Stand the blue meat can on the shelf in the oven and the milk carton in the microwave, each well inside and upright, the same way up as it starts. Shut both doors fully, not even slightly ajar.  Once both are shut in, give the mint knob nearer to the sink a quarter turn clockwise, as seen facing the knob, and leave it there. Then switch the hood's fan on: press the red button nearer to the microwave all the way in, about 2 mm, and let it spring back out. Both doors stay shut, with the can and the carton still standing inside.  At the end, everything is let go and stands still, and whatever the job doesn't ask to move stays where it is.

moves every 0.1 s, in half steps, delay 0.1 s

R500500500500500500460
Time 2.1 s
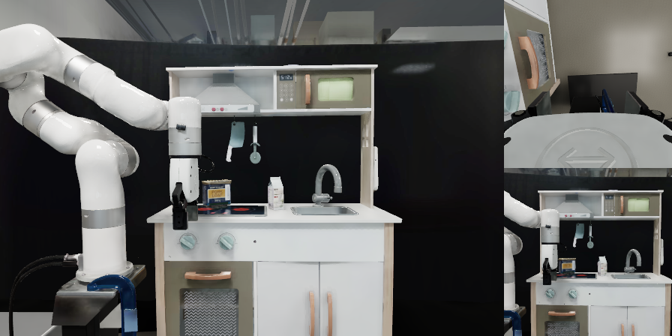C503 R461546441499600499507501600089e359451451

R500498500500500500460
R500498500500500500460
R502500500500500500477
R502500500500500500489
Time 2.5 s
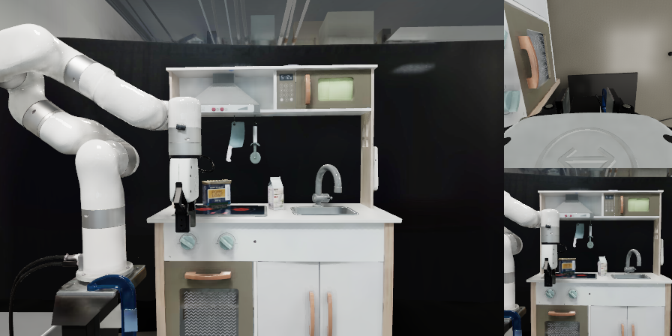C503 R461546441499600499507501600044e359451451

hold
hold
hold
R501498502e500500502
R505492505504496501500e505496503
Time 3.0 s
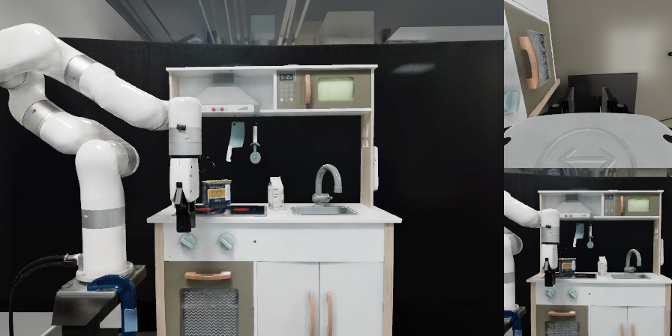C503 R461545441499600500507501600037e360450452

R512484511506492500500e513488505
R521476522510490500500e521482507
R528470530514486501500e533472510
R536464538516482500500e538470512
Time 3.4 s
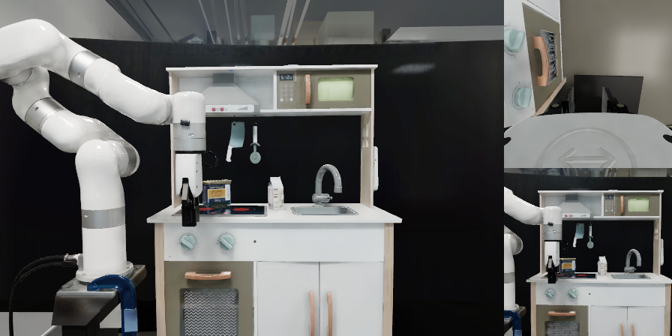C503 R465541446498600508498492600037e364447453

R545458544519480499500e545468511
R553454552521476497500e551466511
R561448562526472494500e557464510
R568444568529470491500e562466507
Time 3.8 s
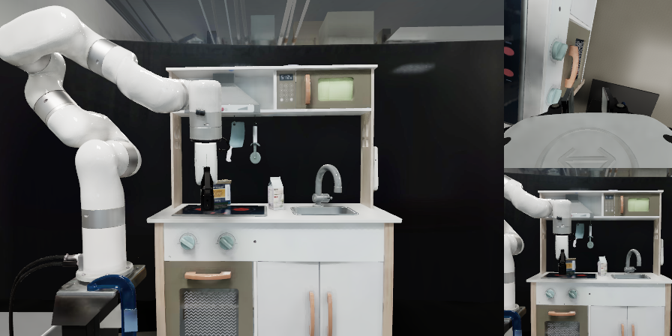C503 R473533456497597522482478596037e373441455

R576438575532468485500e567468504
R583434582535466482500e572468499
R588430586538466481500e580470495
R591424589541466477500e582474492
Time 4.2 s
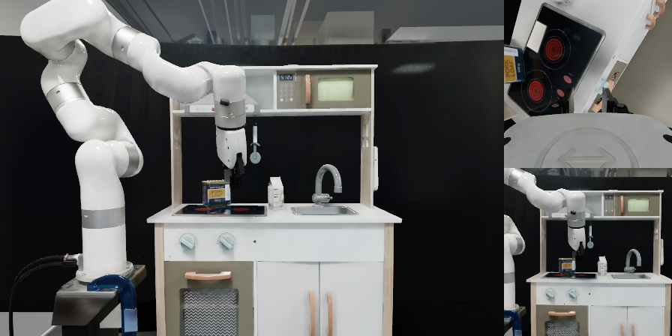C503 R492518475499587550452456576037e389434455

R594418587542466471500e580480487
R595412583544468465500e579484482
R596406577544472464500e577488480
R594398571545474462500e576494478
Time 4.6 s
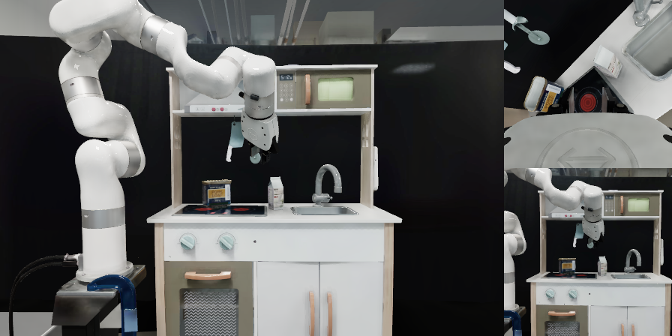C503 R509502492503568573427451548037e404430452

R588394559544478457500e572498475
R585392548544482457500e565502471
R578394534541486459500e563504470
R573398522539492460500e556506473
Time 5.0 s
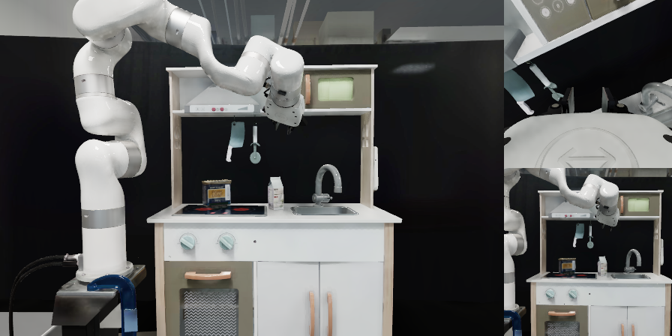C503 R527479504507538592408467520037e419430447

R564402510536494462500e549508475
R556412499531496466500e544510474
R547424493526500471500e535508476
R534436496522500477500e526508480
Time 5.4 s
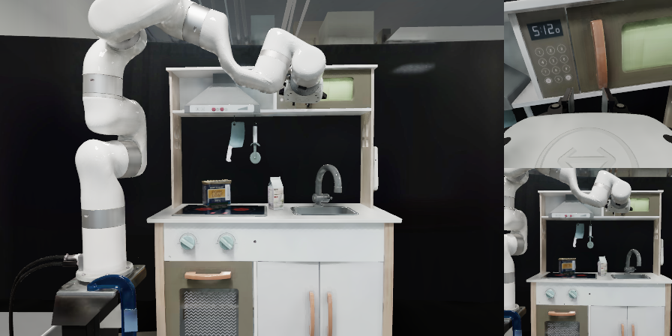C503 R540459505510511599401490511037e429431442

R523454498516500483500e520506486
R513474497509500490500e510504492
R504490499e503502497
hold
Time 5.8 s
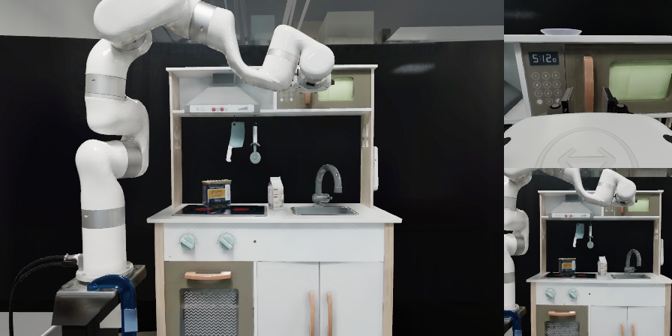C503 R545451504511501599401500511037e432432439

hold
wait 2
R503500511500500500495
R507500522500500500495
R503500519500500500492
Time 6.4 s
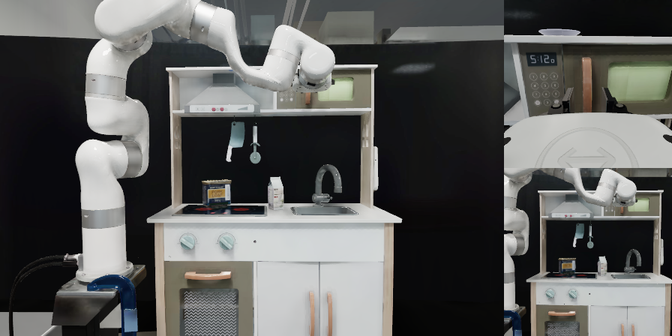C503 R545451506511501599401500511034e433432439

R501500519500500500494
R503500521
R501500529
R501500527
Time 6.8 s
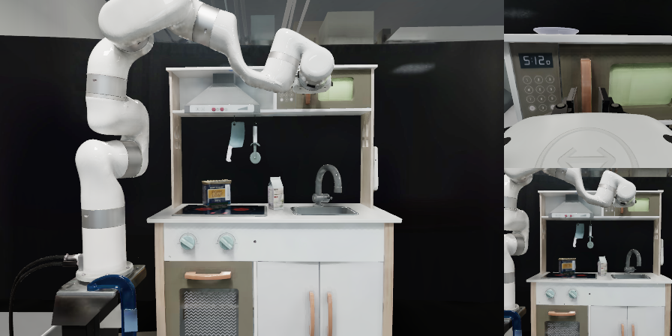C503 R546451510511501599401500511027e434433439

R500498516502498500495
R499498504500498500495
R500500498500500500492
R500500500500500500492
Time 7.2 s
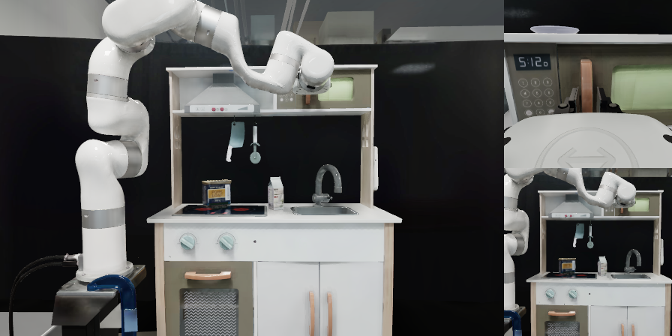C503 R546450513510500599401500510021e434433440

R500500500500500500492
R500500500500500500492
R500500500500502500493
R502500499500502500494
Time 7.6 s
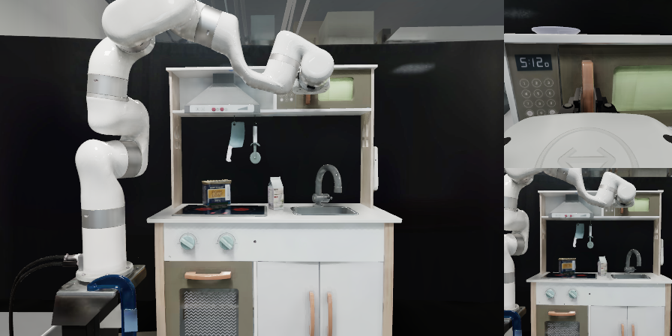C503 R546451513510500599401500510014e434433440

R502500499500500500495
R502500499500500500495
R503500497502500500506
R502500492
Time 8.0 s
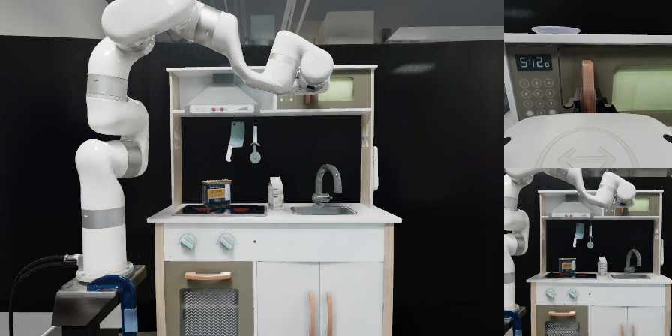C503 R546451513510500599401500510014e434433440

R504500484504498501500
R505500479504498499500
R507500471506498500500
R508500469506496500500
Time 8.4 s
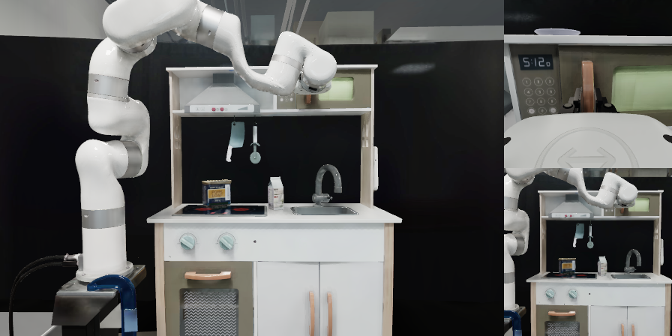C503 R546450511508497600400500508014e436433438

R510500467506496500500
R509500471508496500500
R512500470508498500500
R514500470506498500506
